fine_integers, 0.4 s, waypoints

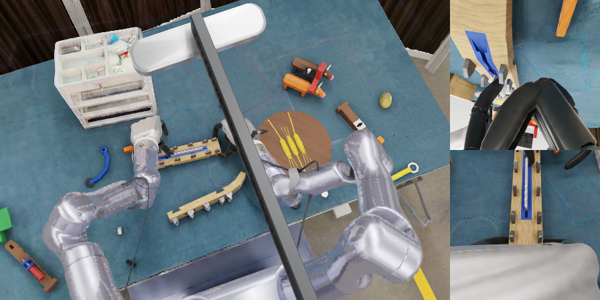R 433 -90 13, 5 70 -71, 100 -7 1, 44, tips -15 94 119, -32 126 144, -31 74 86, -43 74 67, -58 71 57. L 483 37 36, -17 -63 -76, 98 -6 -17, 54, tips 24 89 127, 45 129 145, 34 77 77, 47 83 63, 62 81 51. Camera -24 59 1262, 33 -12 -94, -35 -94 0
43334,-9028,1329,-18328,-17193,-7530,4406,-1524,9374,11922,-3209,12558,14359,-3118,7414,8609,-4261,7419,6710,-5839,7121,5714,48333,3730,3643,18835,18829,-8592,5363,2374,8862,12689,4470,12905,14464,3373,7691,7702,4666,8350,6257,6157,8075,5130

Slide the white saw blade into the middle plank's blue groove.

43345,-9042,1330,-18276,-17178,-7565,0,-1552,9308,12025,-3209,12560,14359,-3115,7414,8603,-4261,7420,6710,-5839,7121,5714,48067,3746,3526,18936,18620,-9145,5904,2341,8937,12604,4471,12857,14457,3373,7691,7701,4666,8350,6257,6157,8075,5130
